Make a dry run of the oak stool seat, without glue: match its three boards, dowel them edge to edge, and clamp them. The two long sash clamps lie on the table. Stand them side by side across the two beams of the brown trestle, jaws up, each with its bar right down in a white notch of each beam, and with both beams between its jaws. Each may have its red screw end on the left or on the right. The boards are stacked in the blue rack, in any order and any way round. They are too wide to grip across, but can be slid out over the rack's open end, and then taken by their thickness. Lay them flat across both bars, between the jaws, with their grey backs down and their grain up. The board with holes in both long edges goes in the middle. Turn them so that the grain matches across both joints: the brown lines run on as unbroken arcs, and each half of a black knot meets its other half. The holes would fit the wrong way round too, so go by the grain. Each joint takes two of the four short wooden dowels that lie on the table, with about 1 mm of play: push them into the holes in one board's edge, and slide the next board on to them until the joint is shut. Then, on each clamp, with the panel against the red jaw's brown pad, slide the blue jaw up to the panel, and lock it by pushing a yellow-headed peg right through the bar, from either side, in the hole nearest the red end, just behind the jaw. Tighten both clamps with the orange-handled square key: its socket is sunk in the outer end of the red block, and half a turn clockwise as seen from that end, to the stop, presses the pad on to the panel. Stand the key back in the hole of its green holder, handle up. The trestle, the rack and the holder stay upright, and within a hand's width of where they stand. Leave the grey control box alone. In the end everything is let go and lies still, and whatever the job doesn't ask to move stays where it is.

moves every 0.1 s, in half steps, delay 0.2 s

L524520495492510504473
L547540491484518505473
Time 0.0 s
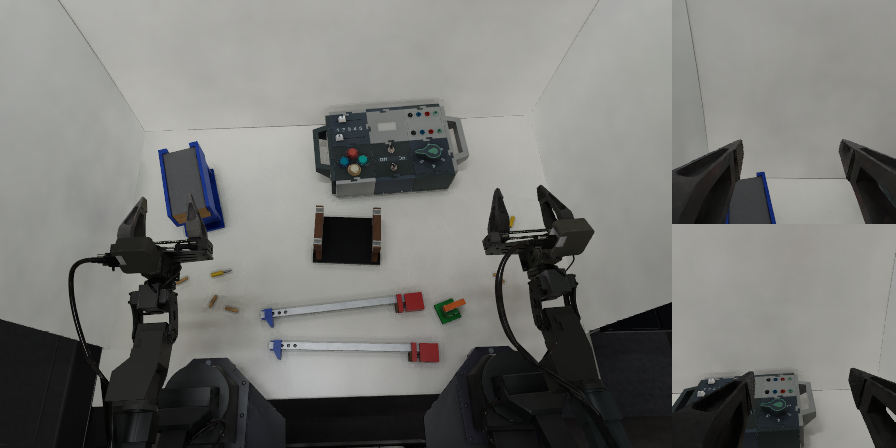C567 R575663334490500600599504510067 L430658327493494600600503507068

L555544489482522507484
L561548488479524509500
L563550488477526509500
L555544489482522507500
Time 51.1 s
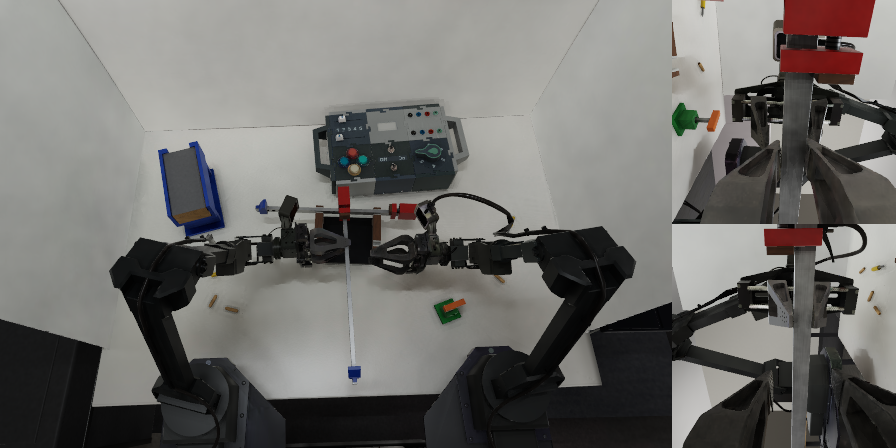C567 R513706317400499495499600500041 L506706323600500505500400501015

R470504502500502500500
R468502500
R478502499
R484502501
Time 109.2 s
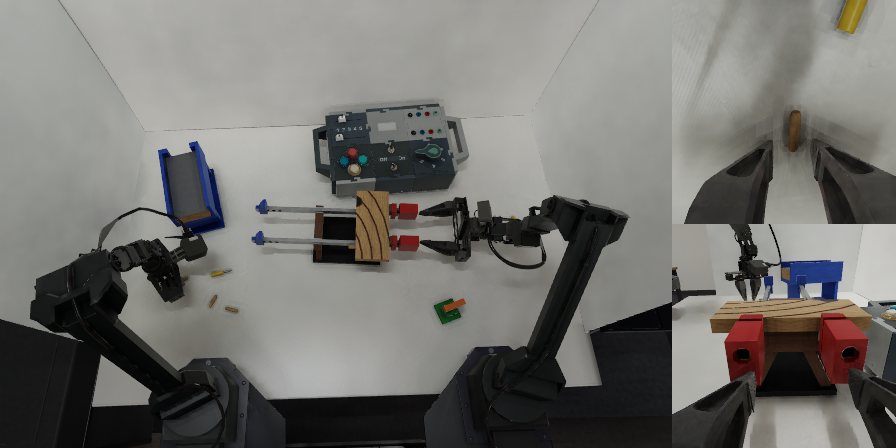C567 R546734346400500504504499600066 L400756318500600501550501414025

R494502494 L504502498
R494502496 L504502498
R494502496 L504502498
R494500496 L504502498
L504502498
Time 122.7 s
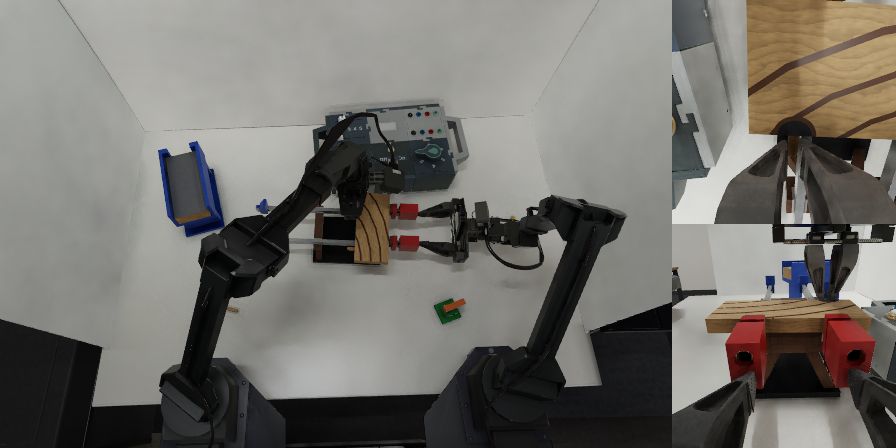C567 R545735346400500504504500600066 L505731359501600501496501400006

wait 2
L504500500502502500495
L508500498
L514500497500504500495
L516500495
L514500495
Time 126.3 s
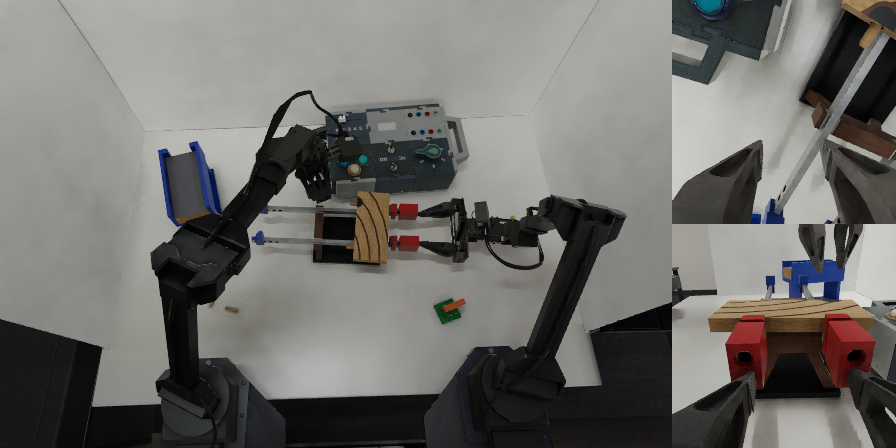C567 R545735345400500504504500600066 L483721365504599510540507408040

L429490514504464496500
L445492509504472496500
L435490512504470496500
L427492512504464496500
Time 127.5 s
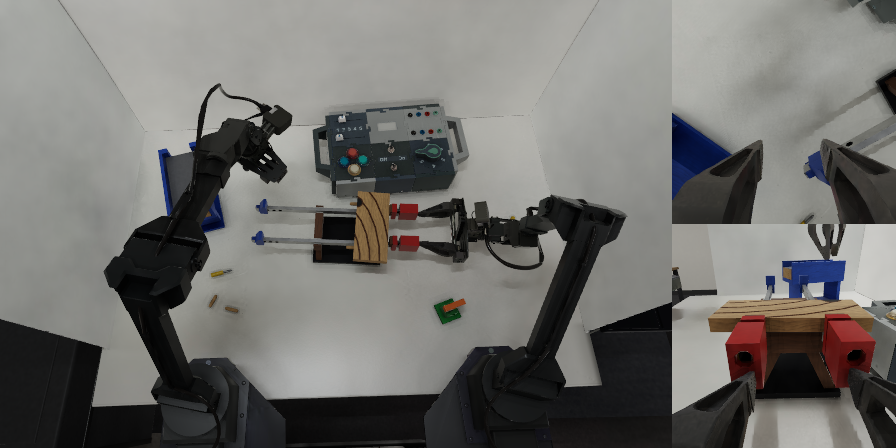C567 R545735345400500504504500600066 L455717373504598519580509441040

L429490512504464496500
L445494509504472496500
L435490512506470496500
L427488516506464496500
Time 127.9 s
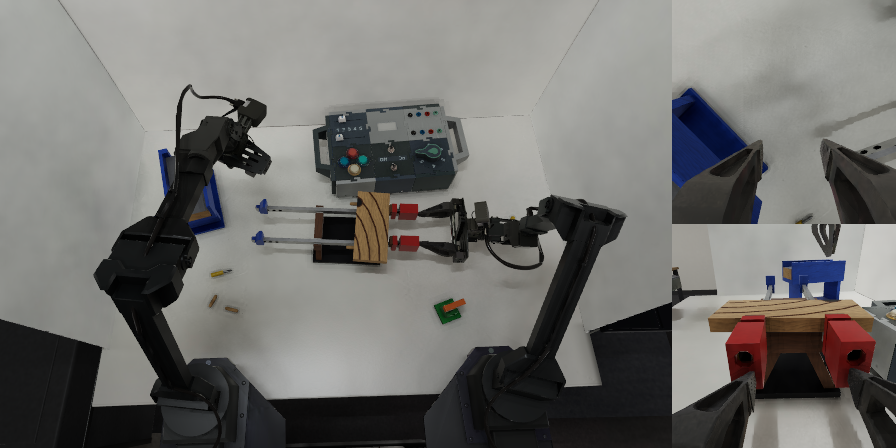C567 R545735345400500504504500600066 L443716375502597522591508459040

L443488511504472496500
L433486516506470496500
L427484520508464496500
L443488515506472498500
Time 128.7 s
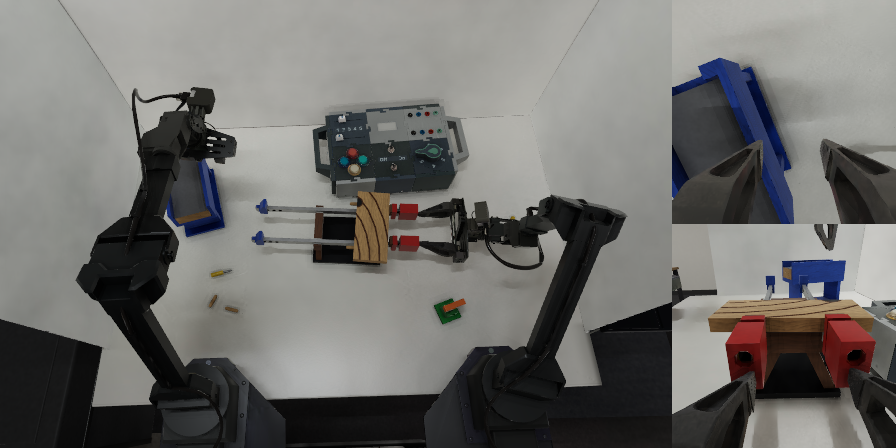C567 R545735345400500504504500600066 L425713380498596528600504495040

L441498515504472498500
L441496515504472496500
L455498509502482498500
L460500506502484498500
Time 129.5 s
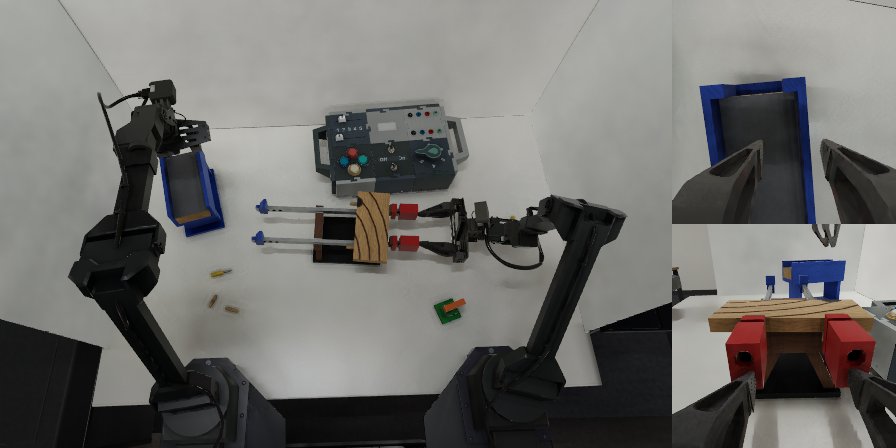C567 R545735345400500504504500600066 L411711383493595531598501518040

L470500504502490500500
L472500504502488500500
L472498504502488500500
L476500503500492500500
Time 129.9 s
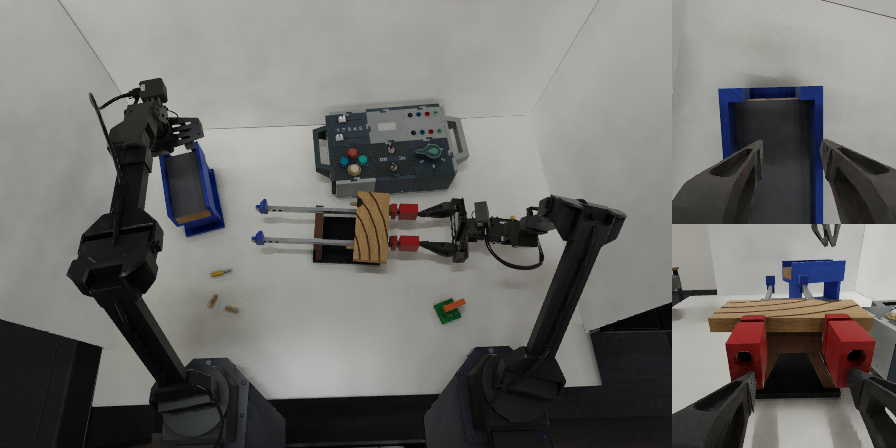C567 R545735345400500504504500600066 L408711384493595531597500523040

L480500501
L486502499
L488500499
L488502499
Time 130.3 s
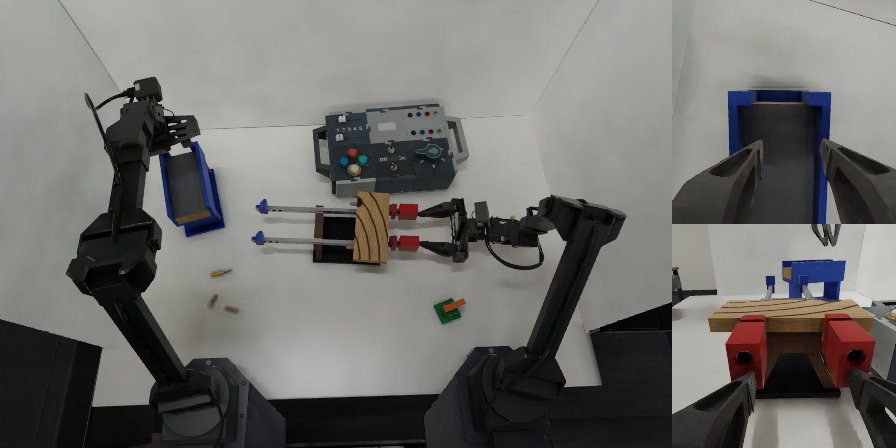C567 R545735345400500504504500600066 L406711385492595531597500526040

L488502499
L490502499
L494500502
hold
hold
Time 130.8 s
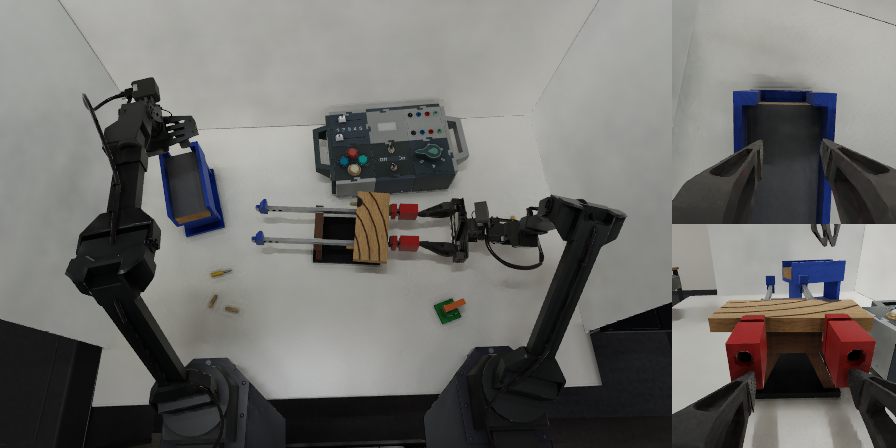C567 R545735345400500504504500600066 L405711384492595530596500527040

hold
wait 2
L491516523490498497467
L485532547478498495467
L486528537480500495480
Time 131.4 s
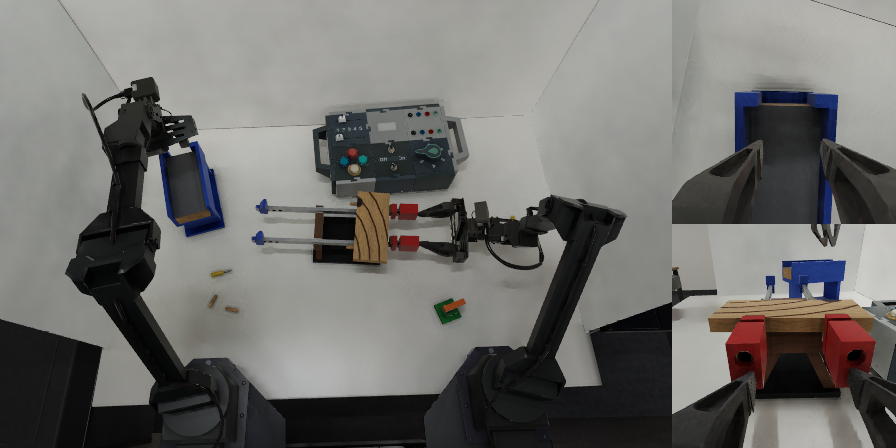C567 R545735345400500504504500600066 L405711386492595529596500528027

L488532531482500495500
L488538533482500493500
L493548524484500495500
L497550512488500495500
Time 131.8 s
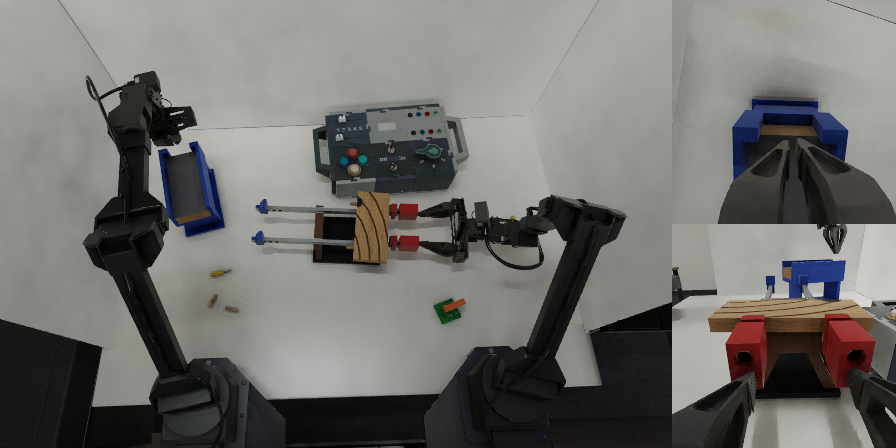C567 R545735345400500504504500600066 L402719393495598517596500529003

L500538502492502498500
L504528494494502498500
L507512484494502498500
L510506475494502498500
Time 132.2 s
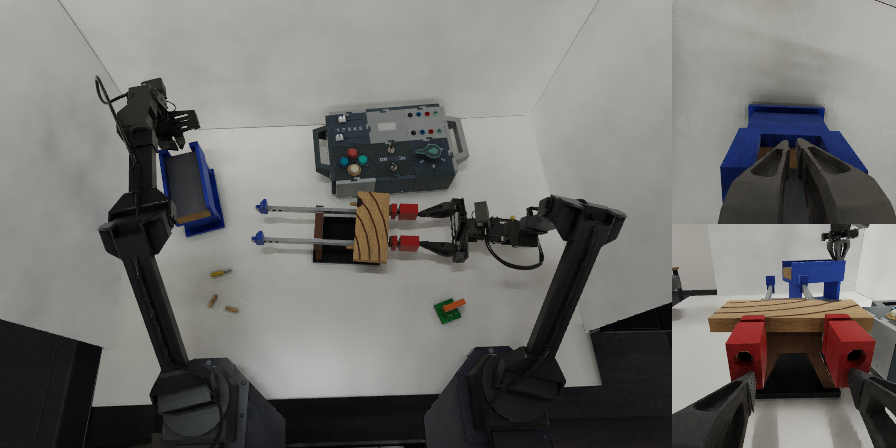C567 R545735345400500504504500600066 L401727394496599511596500529003

L512502465
L512490465
L512486469
L512486471
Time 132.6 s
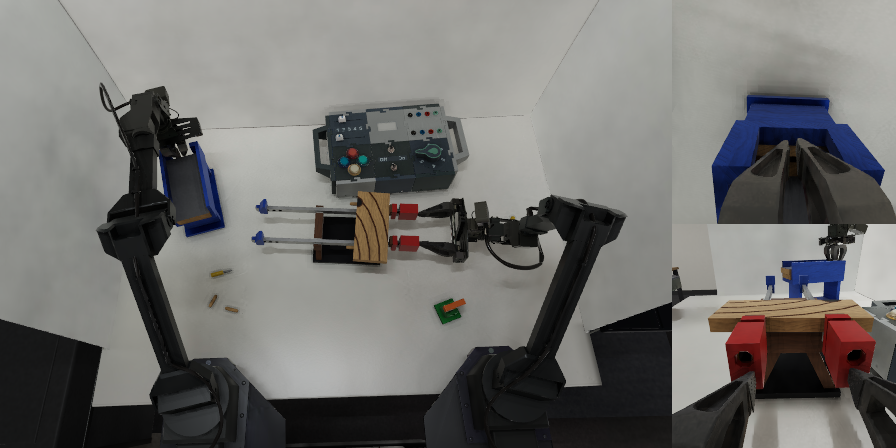C567 R545735345400500504504500600066 L402730391497600508596500529003

L512486475
L511488477
L511488479
L511488479
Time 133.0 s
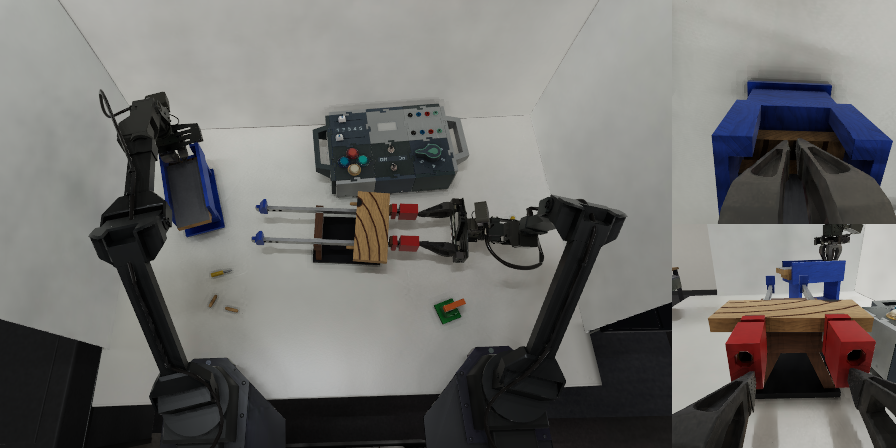C567 R545735345400500504504500600066 L403729386497600508596500529003

L511488479
L511488485
L509488490
L508490492
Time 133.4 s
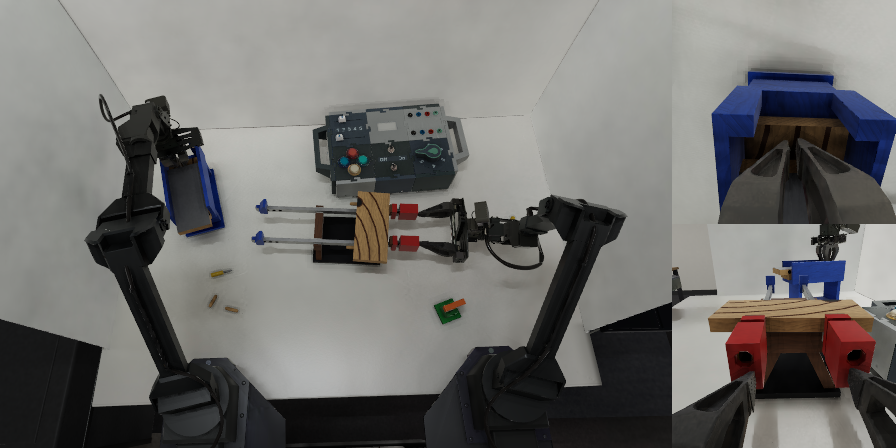C567 R545735345400500504504500600066 L404729384497600508596500529003

L508488492
L508490492
L508490494
L506492496
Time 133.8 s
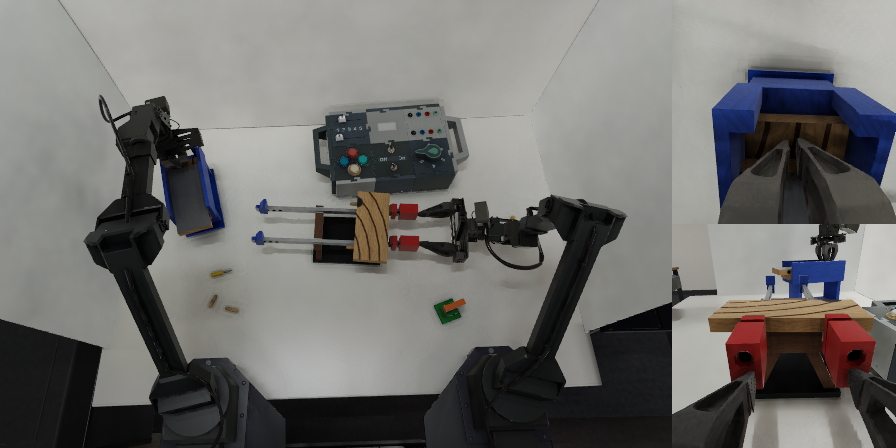C567 R545735345400500504504500600066 L404729384497600508596500529003

L502494498
L502496498
hold
hold
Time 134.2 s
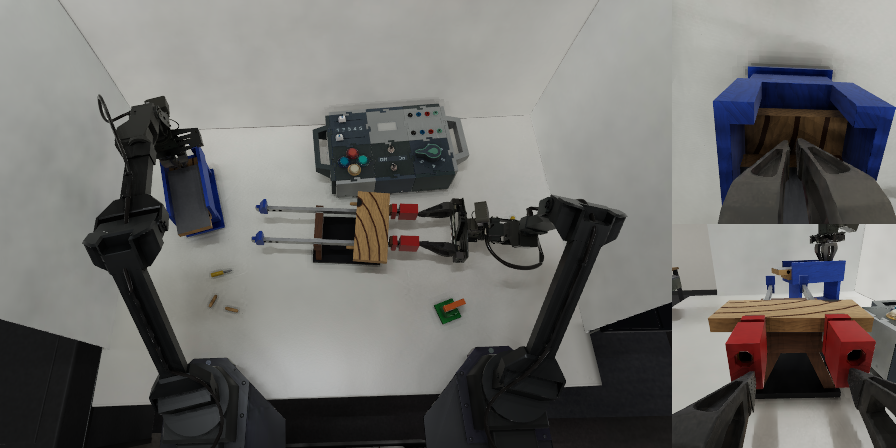C567 R545735345400500504504500600066 L404728383497600508596500529003

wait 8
L502466498506498502500
L502430498512498505500
L508426474520492507537
L513440449523488511537
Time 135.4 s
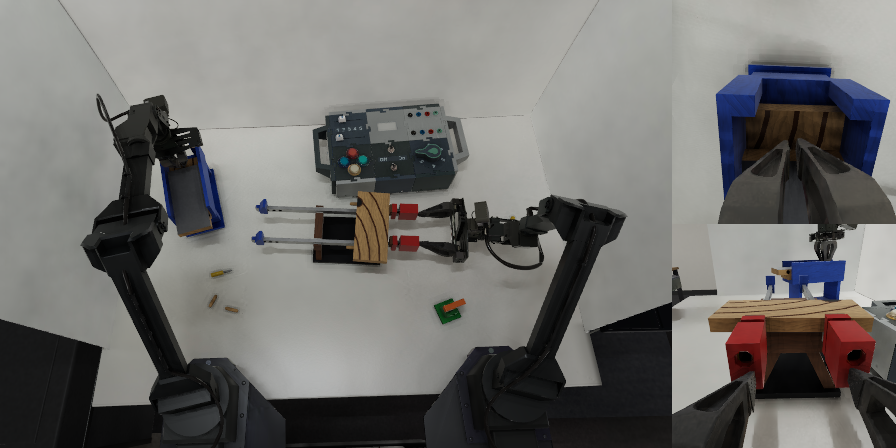C567 R545735345400500504504500600066 L404723383497599511596500529003

L518468433527488512524
L520486427527488510506
L518498431524490507500
L516502429526490508500
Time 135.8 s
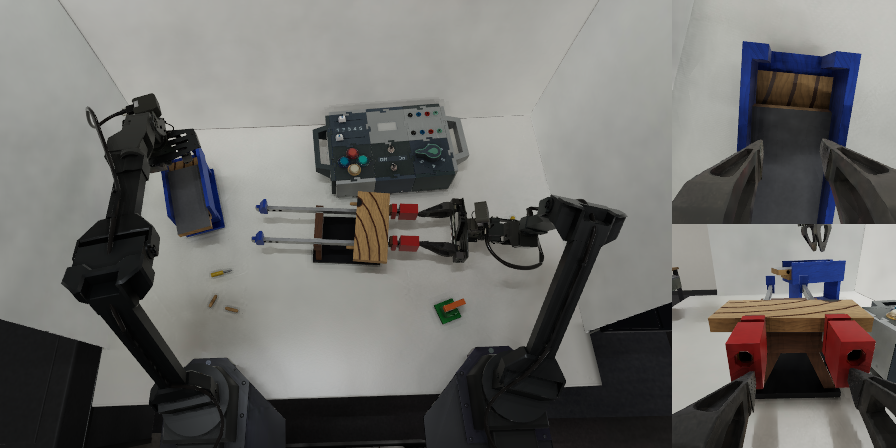C567 R545735345400500504504500600066 L407714372489596527593501536040

L518504427530492506500
L515506443526494504500
L515508443528494502500
L518510433534494500500
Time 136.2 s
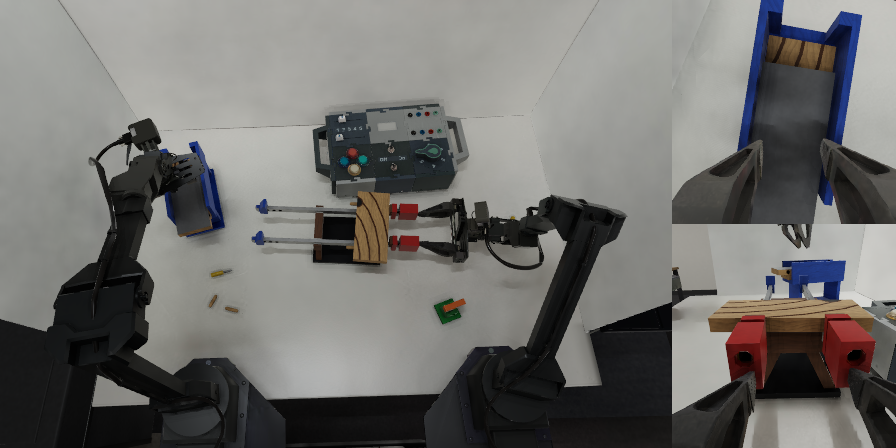C567 R545735345400500504504500600066 L410711362484590541591498541040

L520508429538494496500
L520508431540494494500
L518510435539494490500
L516512437539494488500
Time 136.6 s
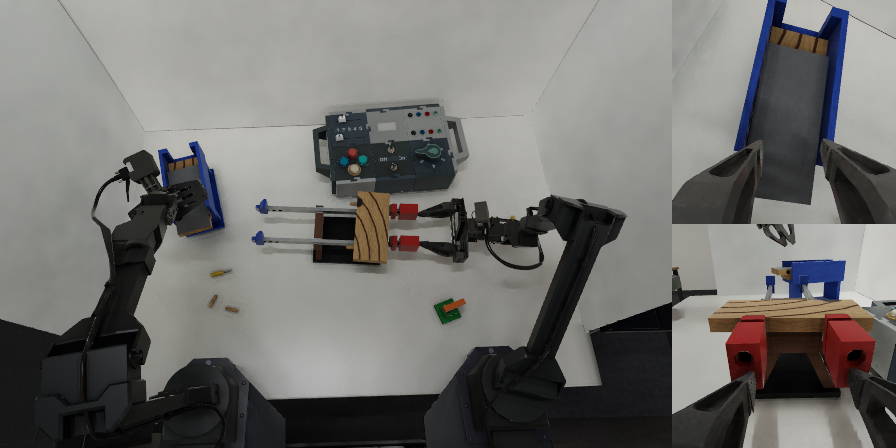C567 R545735345400500504504500600066 L414710351482578561589487543040

L509522444535492482500
L503530452533492478500
L500548466525494475500
L499560476520494471500
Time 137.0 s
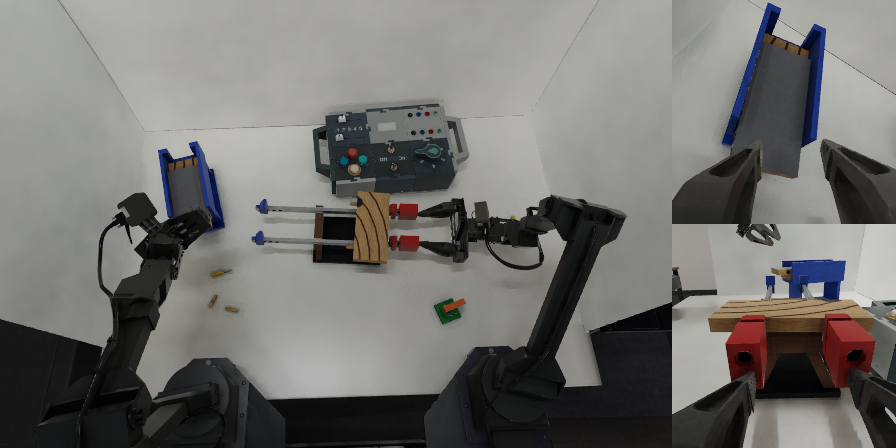C567 R545735345400500504504500600066 L417708341485559579585467541040

L497568486516492463500
L495568490514492461500
L492564492512490459500
L494560492511490457500
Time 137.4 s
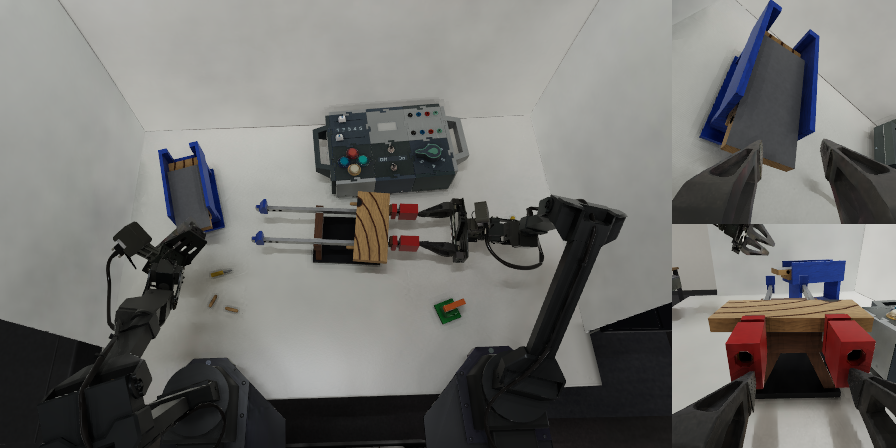C567 R545735345400500504504500600066 L418714338492547588576446536040

L497552490511492457500
L497548490511492457500
L499538490506494470500
L501536488506494470500
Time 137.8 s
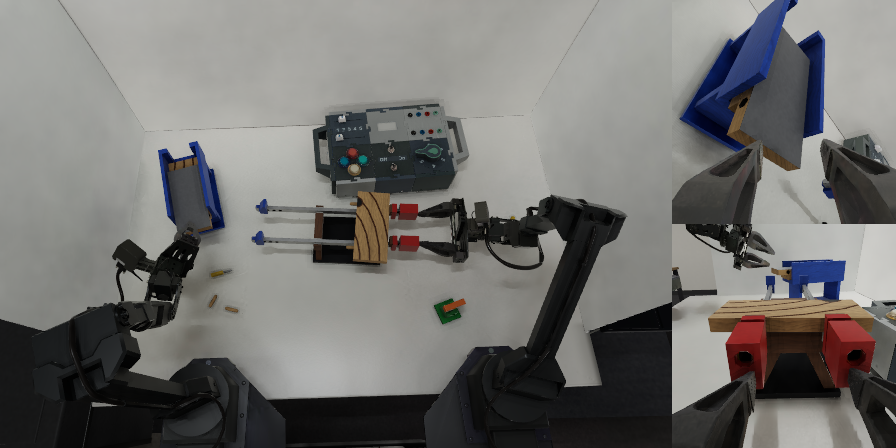C567 R545735345400500504504500600066 L417721338499537593555423531040

L501536488506494464500
L499532488504494472500
L499530488506494470500
L501532490508494464500
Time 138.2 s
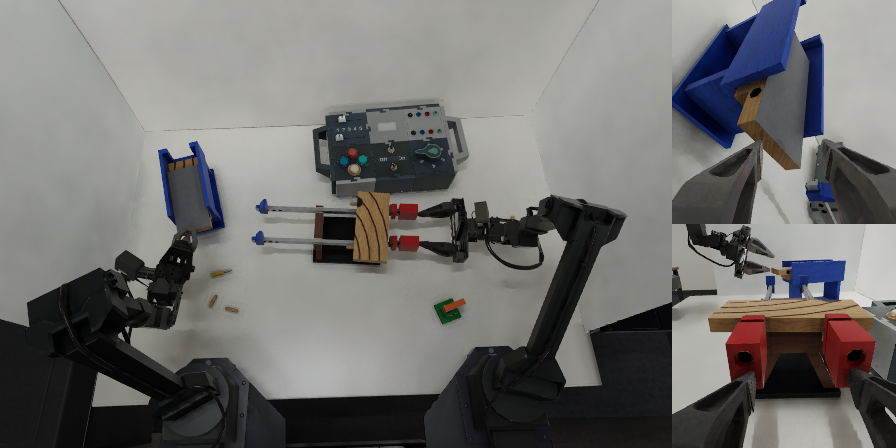C567 R545735345400500504504500600066 L416723338502530595541413527040

L496530492512492459500
L496526494515492457500
L496522494517494457500
L496520494519494457500
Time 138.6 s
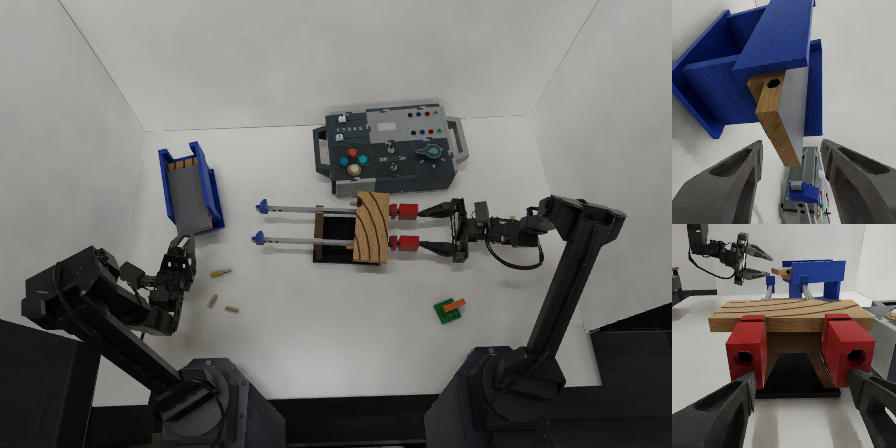C567 R545735345400500504504500600066 L417726338505521598520404519040

L496518494510496471500
L496516494503498486500
L498516492498498494500
L498516492496498496500
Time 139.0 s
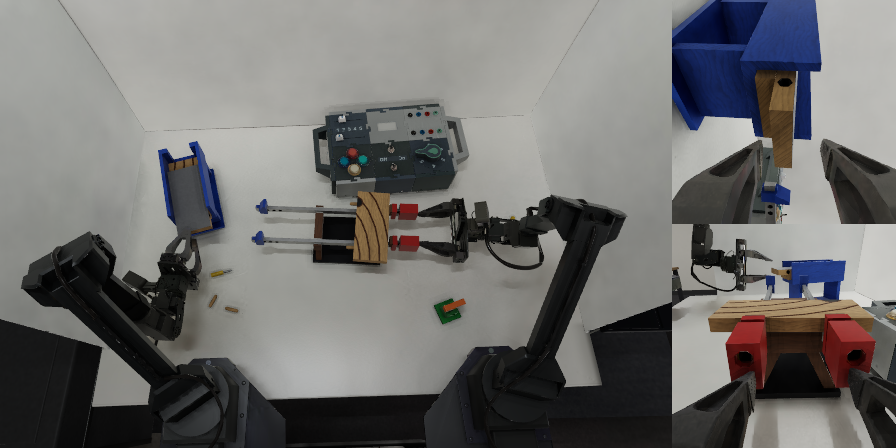C567 R545735345400500504504500600066 L417726338506510599503401510040

L498518492494498496500
L498518492494498496500
L498514494
L498510496
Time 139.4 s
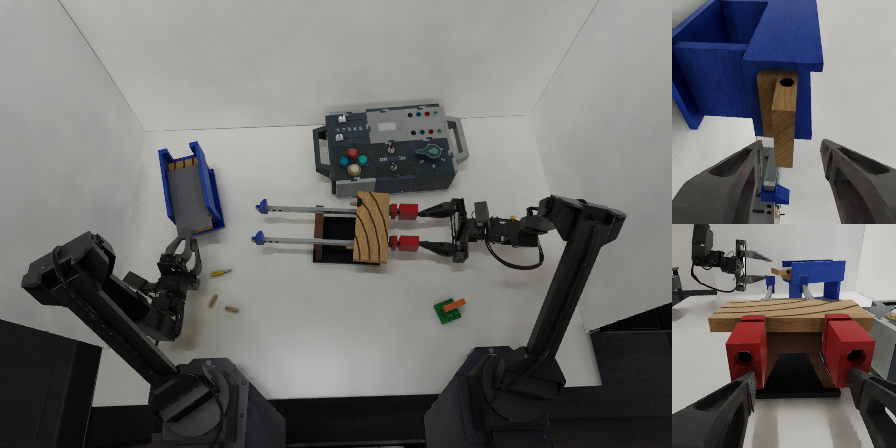C567 R545735345400500504504500600066 L417727338506511599502401511040

L500504498
hold
hold
hold
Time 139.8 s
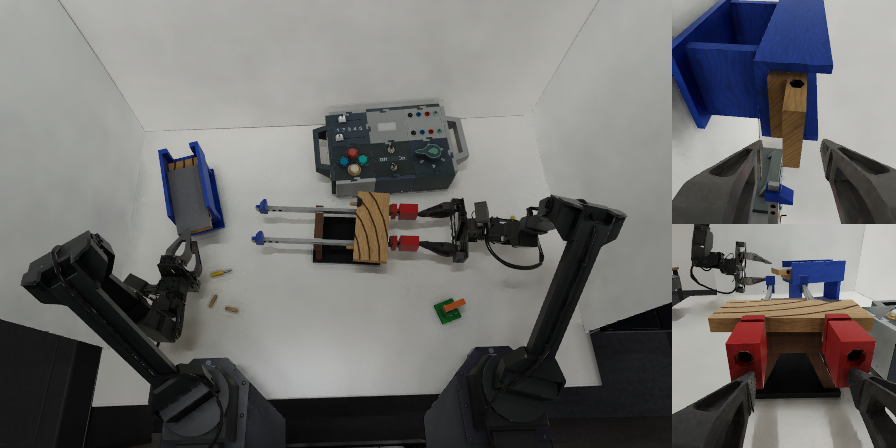C567 R545735345400500504504500600066 L417728337506512599501401512040

L501500514508500498500
L503500524516500499500
L506498530520500499500
L508496531514502501500
L506496526510502503500
L505496522506500502500
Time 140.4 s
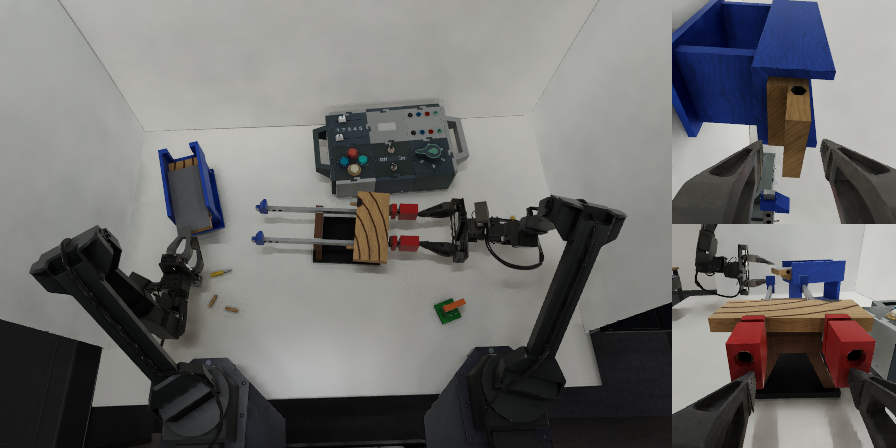C567 R545735345400500504504500600066 L417728341505504600500400504040

L505496522506500500500
L507496522
L507496522506502500500
L505496516
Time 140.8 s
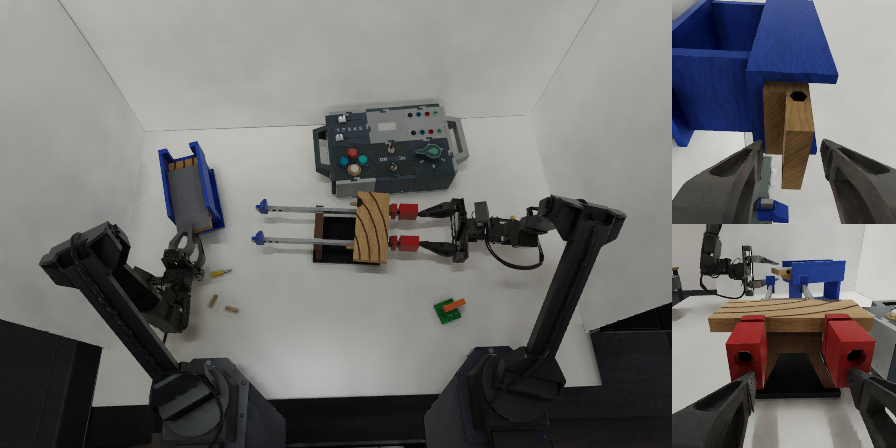C567 R545735345400500504504500600066 L417728344504502600500400502040

L505496510
L504496506
L504496504
L506496504
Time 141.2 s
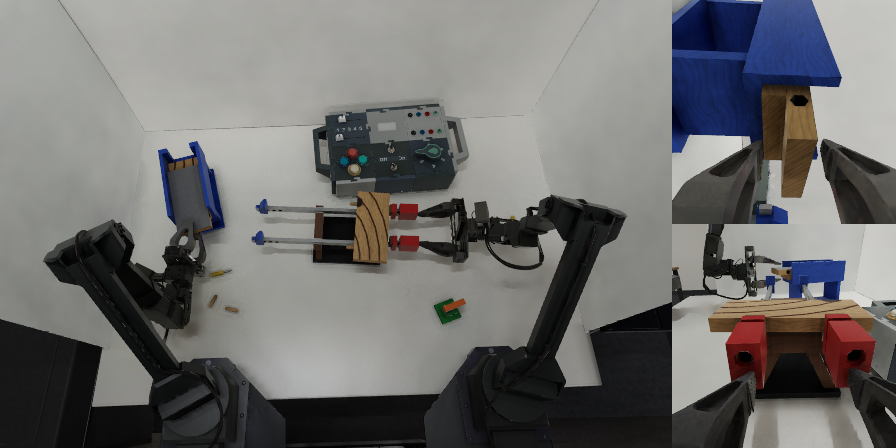C567 R545735345400500504504500600066 L417728346504500600500400500040

L504496504
hold
hold
hold
hold
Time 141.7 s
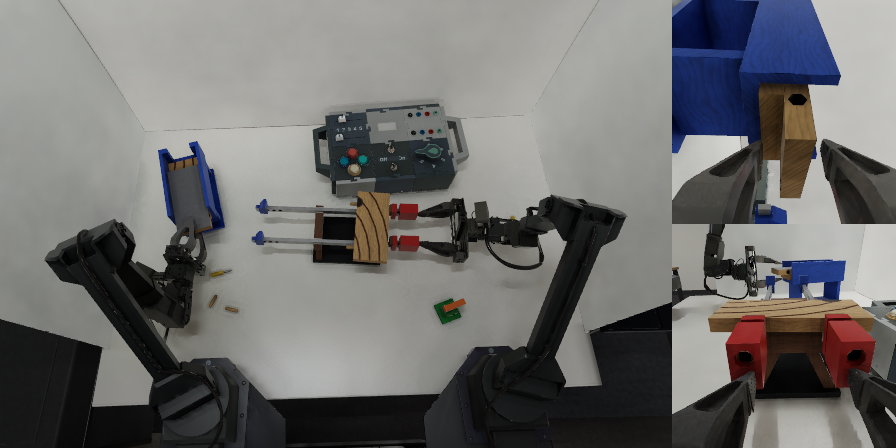C567 R545735345400500504504500600066 L417728346505499600500400499040

L500500500500500500460
L500500500500500500460
L500500500500500500475
L500500500500500500486
L500500500500500500485
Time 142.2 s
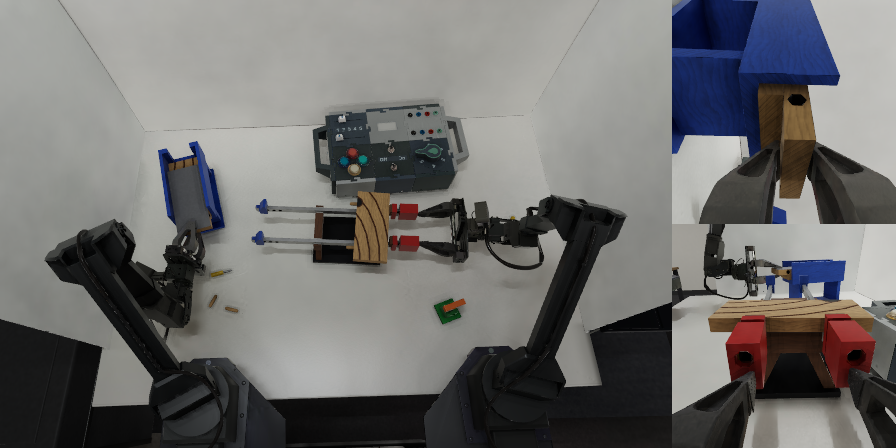C567 R545735345400500504504500600066 L417728346505499600500400499016

L502500500500500500485
L500470500
L502442500
L500420498
L502416496
L502416496
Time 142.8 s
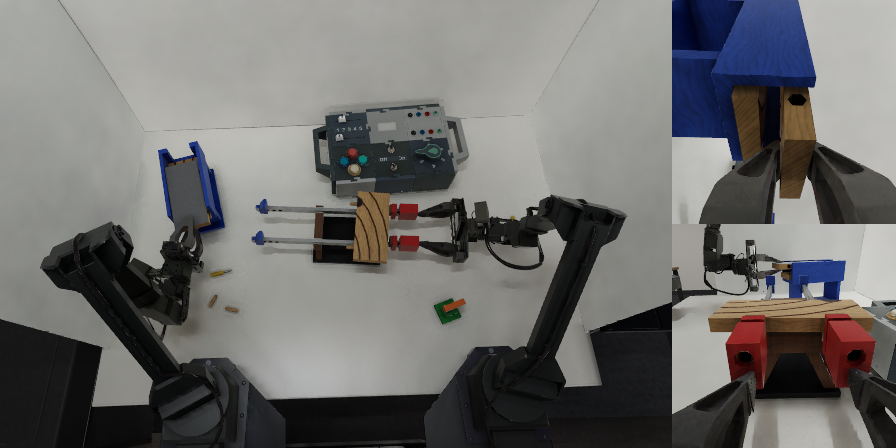C567 R545735345400500504504500600066 L417722347505499600500400499016

L502418494
L502446494501500546490
L502476494505500592490
L500496496505498617490
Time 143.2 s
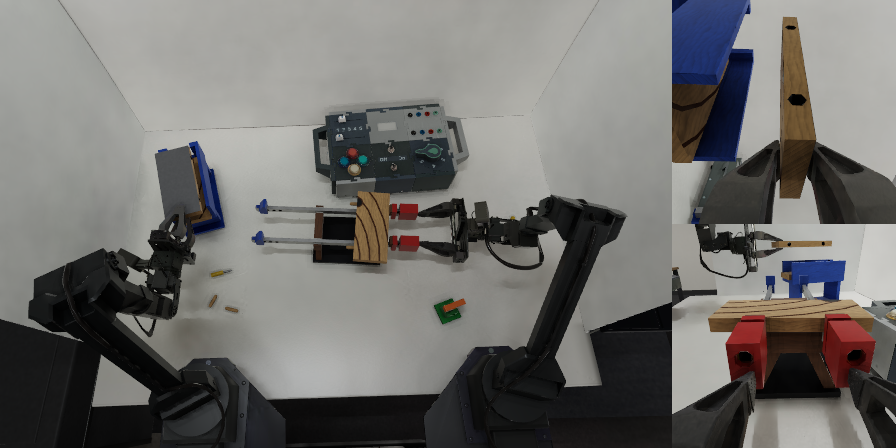C567 R545735345400500504504500600066 L417707347505499600509400498016

L498498496507498621490
L498500496507498621490
L498498496507498619490
L498498496507498619490
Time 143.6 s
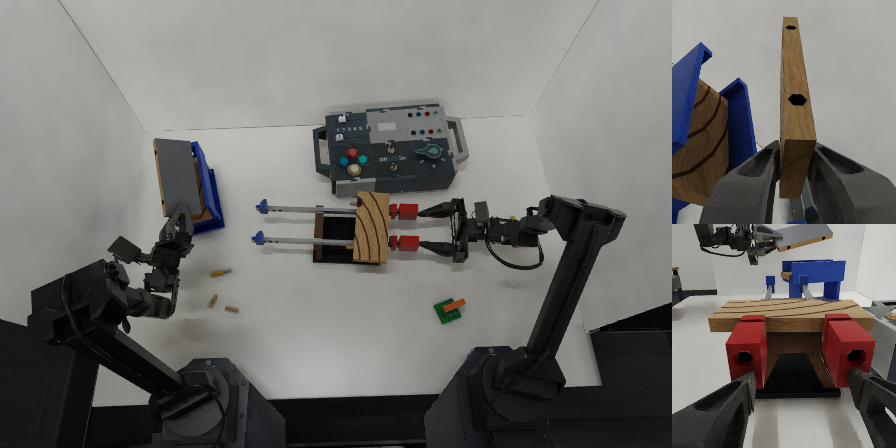C567 R545735345400500504504500600066 L417707347506499600577436495016

L498498496507498619490
L498498496507498619490
L500500496507498619490
L500500496507498619490
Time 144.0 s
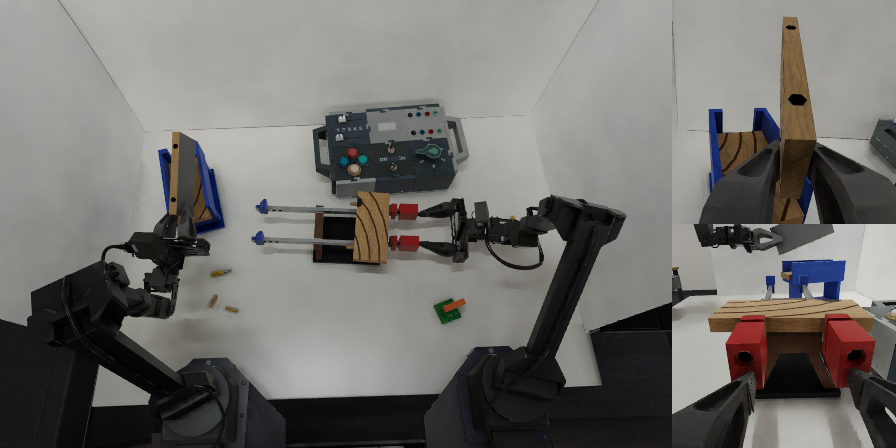C567 R545735345400500504504500600066 L417707347506499600600500494016

L502498496507498619490
L502500496507498617490
L500498496507498617490
L500500496505498617490
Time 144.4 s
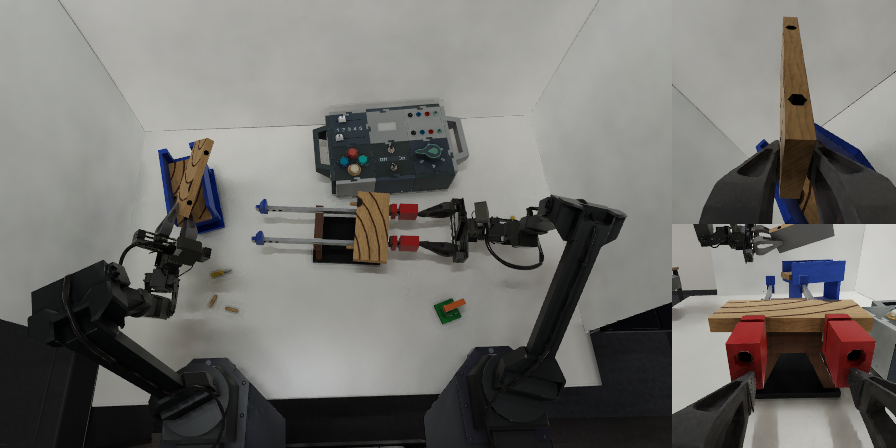C567 R545735345400500504504500600066 L416706347506499600569573496016

L500502496505498617490
L500500496507498617490
L502500496507498615490
L502502496504498568490
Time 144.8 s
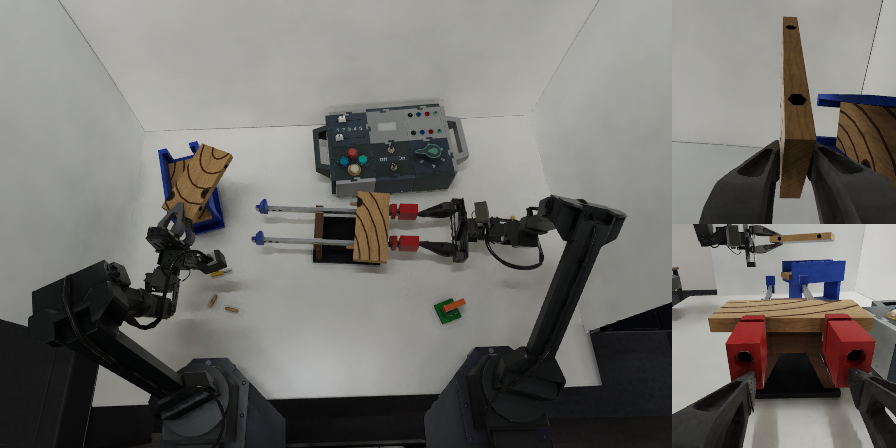C567 R545735345400500504504500600066 L416706347506499600495600501016

L500504496501500524490
L500504496
L500504496
L498502496
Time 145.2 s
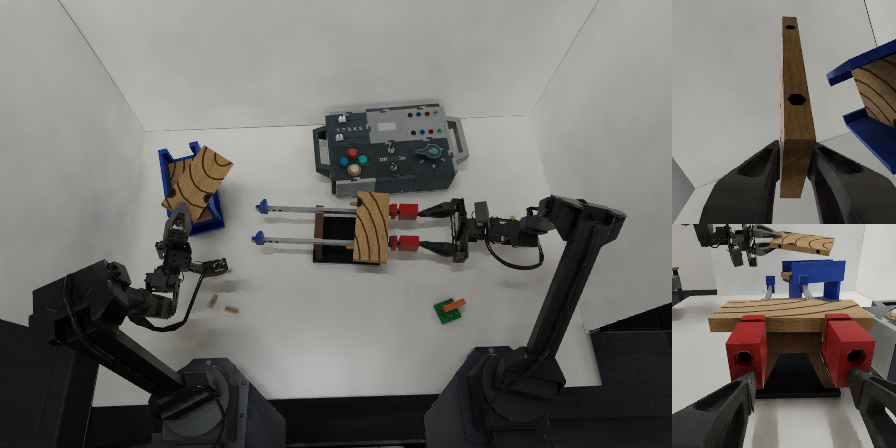C567 R545735345400500504504500600066 L417705347506499600455589504016

L498502496
L496504496
hold
hold
hold
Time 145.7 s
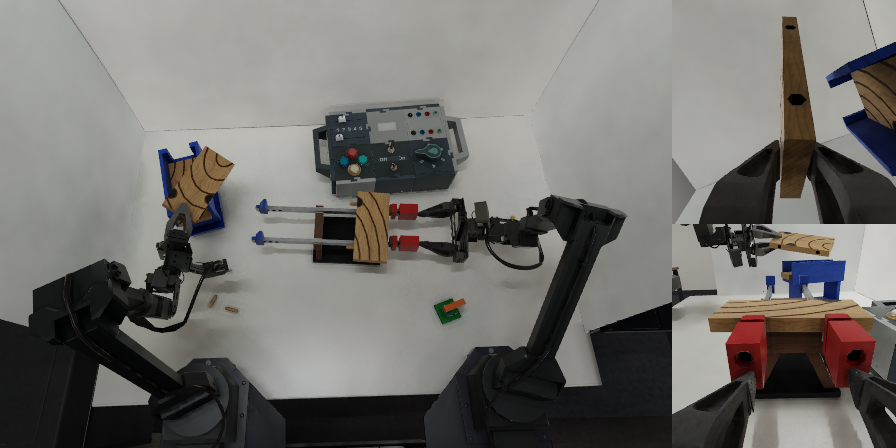C567 R545735345400500504504500600066 L417706347507499600455589504016

hold
hold
hold
hold
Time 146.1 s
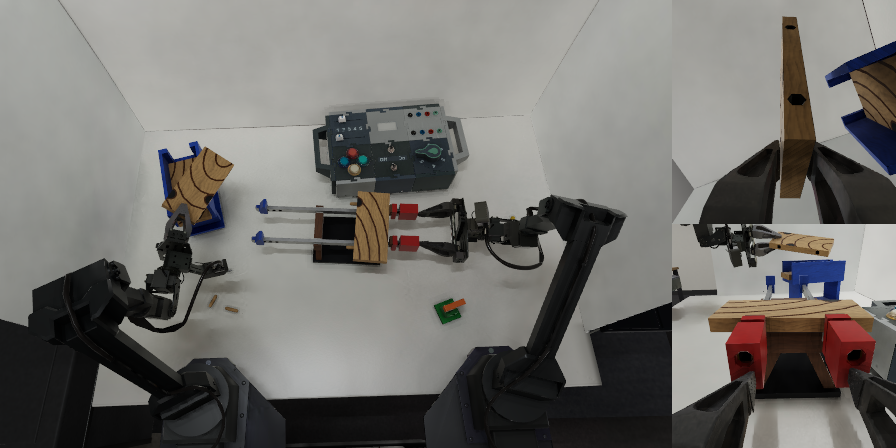C567 R545735345400500504504500600066 L417706346506499600456590503016

L530496494496512494490
L561496488493526490490
L555494489494524494490
L563496488494526494490
L575494486492532492490
L563496490494526494490
